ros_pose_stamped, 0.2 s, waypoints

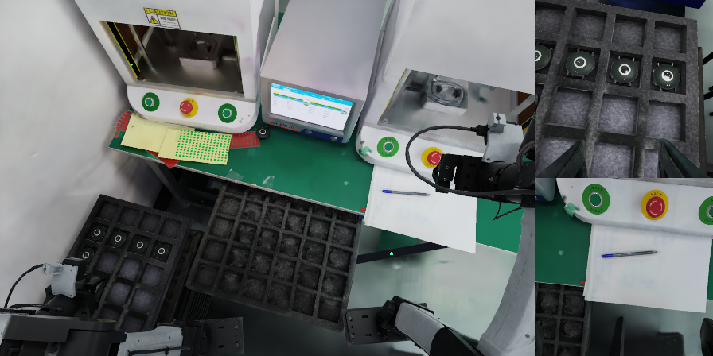R 257 -331 315, 45 -9 -89, -23 -97 -1, 98. L 151 480 64, 63 -19 -76, -20 -98 8, 44. Camera 50 48 864, 39 -1 -92, -7 -100 -2
right_pose: {position: {x: 0.2568, y: -0.3314, z: 0.3150}, orientation: {x: 0.966, y: -0.112, z: 0.233, w: 0.020}}
right_gripper: {position: 0.0982}
left_pose: {position: {x: 0.1514, y: 0.4805, z: 0.0636}, orientation: {x: 0.933, y: -0.081, z: 0.341, w: 0.075}}
left_gripper: {position: 0.0442}

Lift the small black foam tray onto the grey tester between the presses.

right_pose: {position: {x: 0.2547, y: -0.3356, z: 0.3150}, orientation: {x: 0.965, y: -0.118, z: 0.233, w: 0.022}}
left_pose: {position: {x: 0.1424, y: 0.5178, z: 0.0157}, orientation: {x: 0.899, y: -0.145, z: 0.408, w: 0.068}}
left_gripper: {position: 0.0436}
